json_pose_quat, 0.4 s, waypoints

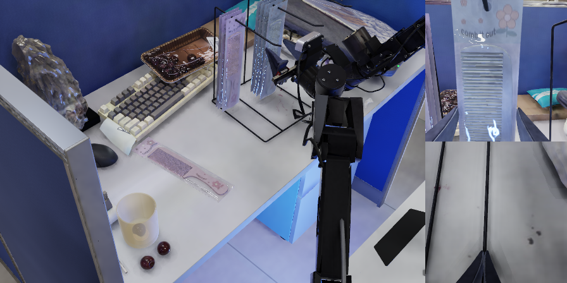R 420 -257 12, 61 10 -78, -5 -98 -17, 4. L 493 -121 179, 96 -4 27, -4 -100 -1, 60. Camera -135 694 843, 52 -49 -70, -69 -73 0
{"right": {"position": [0.420, -0.257, 0.012], "rotation": [0.073, -0.943, 0.053, -0.321], "gripper": 0.004}, "left": {"position": [0.493, -0.121, 0.179], "rotation": [0.011, 0.604, -0.017, 0.797], "gripper": 0.060}}

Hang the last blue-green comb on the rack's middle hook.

{"right": {"position": [0.420, -0.258, 0.012], "rotation": [0.072, -0.943, 0.053, -0.321], "gripper": 0.000}, "left": {"position": [0.498, -0.123, 0.182], "rotation": [0.017, 0.599, -0.018, 0.800], "gripper": 0.047}}
